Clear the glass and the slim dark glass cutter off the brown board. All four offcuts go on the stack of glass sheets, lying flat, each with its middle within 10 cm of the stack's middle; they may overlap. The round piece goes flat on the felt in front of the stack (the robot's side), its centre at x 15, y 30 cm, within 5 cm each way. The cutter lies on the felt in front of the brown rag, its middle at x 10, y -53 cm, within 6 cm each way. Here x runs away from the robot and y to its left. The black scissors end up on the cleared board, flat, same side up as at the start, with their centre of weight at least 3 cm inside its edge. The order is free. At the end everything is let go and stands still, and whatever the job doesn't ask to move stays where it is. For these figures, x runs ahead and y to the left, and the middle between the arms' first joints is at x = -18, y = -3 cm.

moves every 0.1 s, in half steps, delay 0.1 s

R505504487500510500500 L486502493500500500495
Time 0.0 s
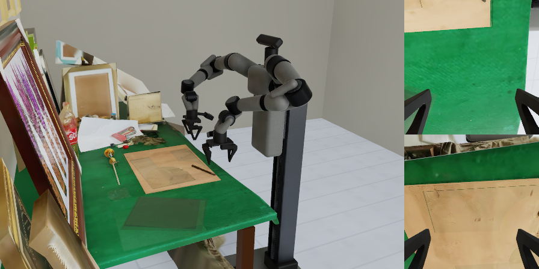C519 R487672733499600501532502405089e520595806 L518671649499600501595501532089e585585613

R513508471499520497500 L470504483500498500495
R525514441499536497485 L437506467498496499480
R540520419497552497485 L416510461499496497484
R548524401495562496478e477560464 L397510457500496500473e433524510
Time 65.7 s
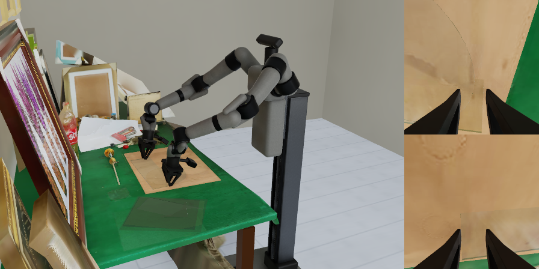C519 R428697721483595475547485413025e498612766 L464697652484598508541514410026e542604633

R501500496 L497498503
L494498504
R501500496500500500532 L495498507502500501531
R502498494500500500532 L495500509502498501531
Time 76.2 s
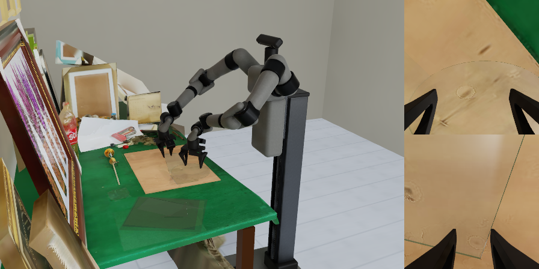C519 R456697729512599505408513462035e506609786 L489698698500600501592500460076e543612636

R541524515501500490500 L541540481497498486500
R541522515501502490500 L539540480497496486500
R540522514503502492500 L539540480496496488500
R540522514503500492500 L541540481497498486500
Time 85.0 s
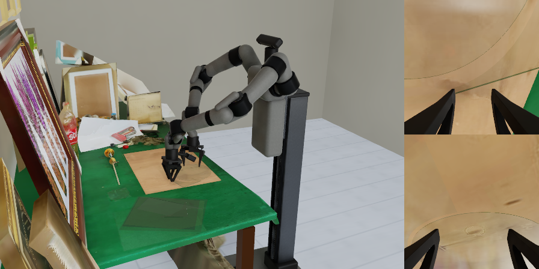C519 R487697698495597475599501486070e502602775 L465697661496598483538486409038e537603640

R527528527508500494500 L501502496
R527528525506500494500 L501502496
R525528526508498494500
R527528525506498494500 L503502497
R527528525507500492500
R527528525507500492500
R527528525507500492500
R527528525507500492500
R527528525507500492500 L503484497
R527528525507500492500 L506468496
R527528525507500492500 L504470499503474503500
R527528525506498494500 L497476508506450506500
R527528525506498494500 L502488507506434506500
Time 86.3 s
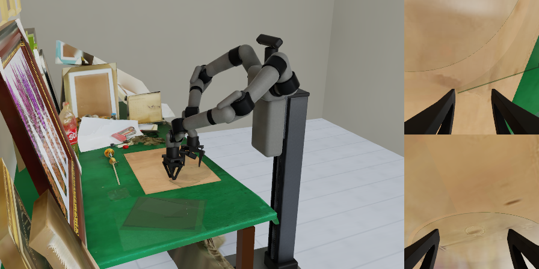C519 R487697698495597475599501486070e502602775 L466693659498599483554487417038e539602637

R527528525507500492500 L505494504506428506500
R527528525507500492500 L508498507509426505500
R527528525507500492500 L508498507509426505500
R527528525507500492500 L507496509509426505500
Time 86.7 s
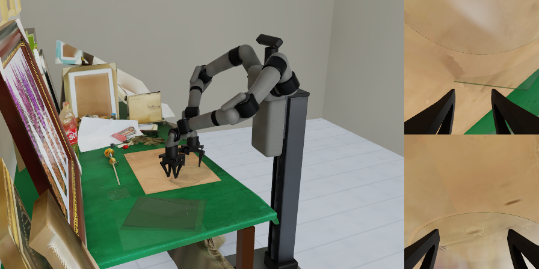C519 R487697698495597475599501486070e502602775 L467693658501599486587492451038e542603633

R527528525507500492500 L505494510510426508500
R527528525507500492500 L504496512510426508500
R527528525507500492500 L501494509510426508500
R527528525506500494500 L500494513509426510500
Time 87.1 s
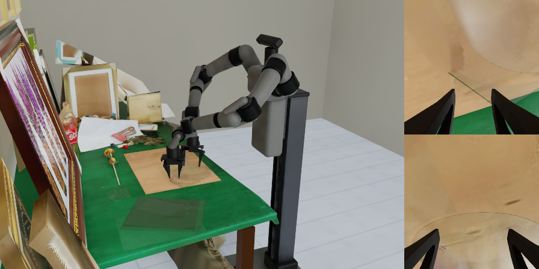C519 R487697698495597475599501486070e502602775 L469693657503600492600497504038e544607632

R527528525506500494500 L499494515509428510500
R527528527507500492500 L497496520508444507500
R527528525507500492500 L497496520506458506500
R527528525507500492500 L496496518505472504500
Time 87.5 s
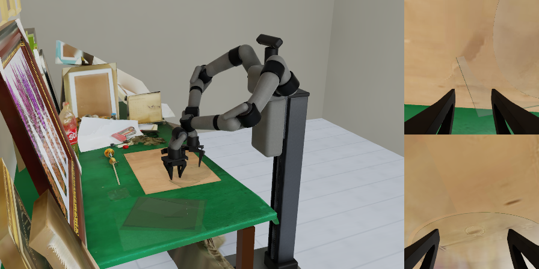C519 R487697698495597475599501486070e502602775 L470693656501600497587500549038e544612633

R527528525506500494500 L495494515505482504500
R527528525506498494500 L492494512503492503500
R527528525507500492500 L492494512
R527528525507500492500 L492492512
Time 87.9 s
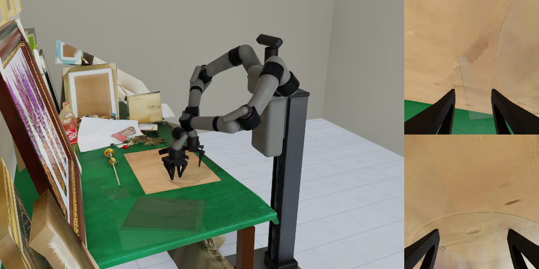C519 R487697698495597475599501486070e502602775 L471693657501600499581500559038e544615634

R527528525507500492500 L492492510
R527528525507500492500 L492494510
R527528525507500492500 L492494510
R527528525507500492500 L493494508
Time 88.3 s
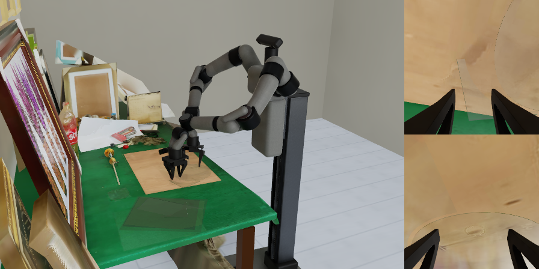C519 R487697698495597475599501486070e502602775 L471693658500600499581500559038e544615634

R527528525507500492500 L497496503
R527528527508500494500
R527528527508500494500
R525528526508498494500
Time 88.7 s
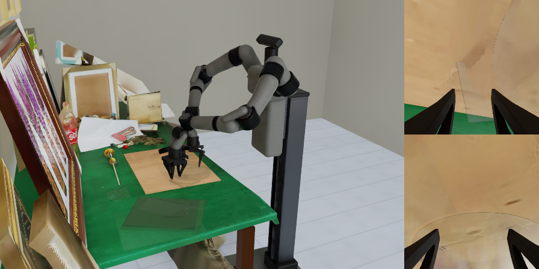C519 R487697698495597475599501486070e502602775 L470693659500600500581500558038e544615634

R525528526506498494500 L493504495499492502500
R527528525507500492500 L491512490499484502500
R527528525507500492500 L492522493500484500500
R527528525507500492500 L500532494501488498500
